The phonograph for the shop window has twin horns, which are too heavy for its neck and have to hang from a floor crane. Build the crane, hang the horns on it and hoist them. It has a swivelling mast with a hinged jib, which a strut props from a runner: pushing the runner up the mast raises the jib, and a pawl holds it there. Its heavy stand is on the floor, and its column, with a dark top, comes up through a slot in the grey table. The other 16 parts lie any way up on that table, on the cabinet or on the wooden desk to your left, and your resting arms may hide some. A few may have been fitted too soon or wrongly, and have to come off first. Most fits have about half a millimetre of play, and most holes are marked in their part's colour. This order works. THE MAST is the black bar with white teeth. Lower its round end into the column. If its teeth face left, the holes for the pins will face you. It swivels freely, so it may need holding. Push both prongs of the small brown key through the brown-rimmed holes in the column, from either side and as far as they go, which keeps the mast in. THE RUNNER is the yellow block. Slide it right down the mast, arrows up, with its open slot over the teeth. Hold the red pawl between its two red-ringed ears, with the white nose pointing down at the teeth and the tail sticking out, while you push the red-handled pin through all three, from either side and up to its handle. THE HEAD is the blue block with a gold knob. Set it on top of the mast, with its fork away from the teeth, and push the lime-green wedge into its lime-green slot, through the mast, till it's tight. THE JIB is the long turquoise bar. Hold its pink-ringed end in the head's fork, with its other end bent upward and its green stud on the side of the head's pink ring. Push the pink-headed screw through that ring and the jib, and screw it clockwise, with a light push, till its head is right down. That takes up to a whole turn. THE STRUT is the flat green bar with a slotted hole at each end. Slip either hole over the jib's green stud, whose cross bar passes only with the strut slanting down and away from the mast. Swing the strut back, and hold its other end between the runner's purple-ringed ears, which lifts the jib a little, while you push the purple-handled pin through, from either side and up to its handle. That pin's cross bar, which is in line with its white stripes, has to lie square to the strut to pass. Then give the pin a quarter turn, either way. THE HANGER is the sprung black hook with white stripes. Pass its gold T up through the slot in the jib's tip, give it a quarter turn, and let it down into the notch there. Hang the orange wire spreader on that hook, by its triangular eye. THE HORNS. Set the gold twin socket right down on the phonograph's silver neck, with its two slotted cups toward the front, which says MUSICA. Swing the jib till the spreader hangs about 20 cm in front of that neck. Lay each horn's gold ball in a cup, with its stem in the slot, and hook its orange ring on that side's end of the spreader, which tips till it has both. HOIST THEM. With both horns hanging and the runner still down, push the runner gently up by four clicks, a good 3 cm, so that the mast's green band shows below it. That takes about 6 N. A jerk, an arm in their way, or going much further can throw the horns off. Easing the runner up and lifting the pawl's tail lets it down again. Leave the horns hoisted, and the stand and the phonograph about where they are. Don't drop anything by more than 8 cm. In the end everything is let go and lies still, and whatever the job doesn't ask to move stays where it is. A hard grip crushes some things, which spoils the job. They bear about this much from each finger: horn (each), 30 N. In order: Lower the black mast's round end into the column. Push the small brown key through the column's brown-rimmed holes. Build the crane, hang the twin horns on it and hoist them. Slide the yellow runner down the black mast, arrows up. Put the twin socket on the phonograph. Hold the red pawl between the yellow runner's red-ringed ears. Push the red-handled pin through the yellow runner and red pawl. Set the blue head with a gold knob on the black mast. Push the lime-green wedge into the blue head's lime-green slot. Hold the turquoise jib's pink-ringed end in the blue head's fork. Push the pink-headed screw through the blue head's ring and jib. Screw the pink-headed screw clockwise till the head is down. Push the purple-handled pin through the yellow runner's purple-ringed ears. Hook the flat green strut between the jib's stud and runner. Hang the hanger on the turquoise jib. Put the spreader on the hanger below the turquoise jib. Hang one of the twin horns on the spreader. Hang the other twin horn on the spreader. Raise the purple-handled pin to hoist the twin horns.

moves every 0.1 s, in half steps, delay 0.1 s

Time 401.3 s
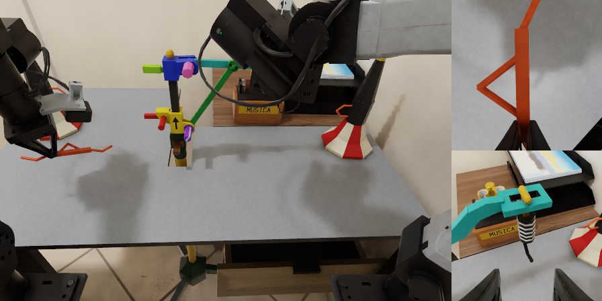C541 R528556369525544586596502471039 L415590353506599510552505415008

R578510490515512490500
R567506493512510489500
R569512493510512486500
R573524493511512484500
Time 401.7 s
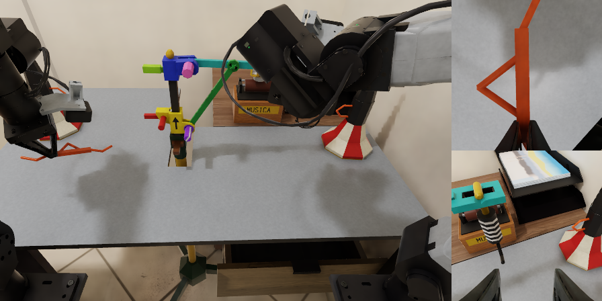C541 R537559367529537588595504468039 L415590353506599510552505415008

R576530491511514484500
R579532494511516483500
R580536499512520481500
R576538498509520478500
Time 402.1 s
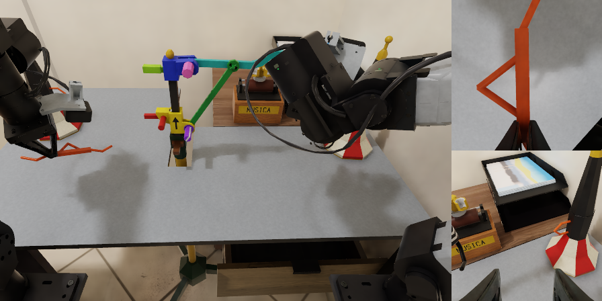C541 R547564367534529589592506462039 L415590353506599510552505415008

R575542508508526473500
R575544520508532473500
R567542520503530470500
R559540534498530470529
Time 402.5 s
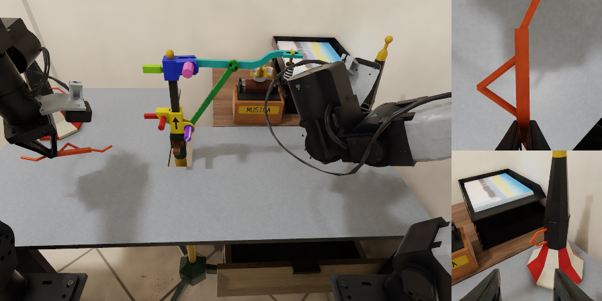C541 R557570370547519586587506451039 L415590353506599510552505415008

R551528553500534473529
R543528550495530474513
R543534550492528477500
R543526559497526482500
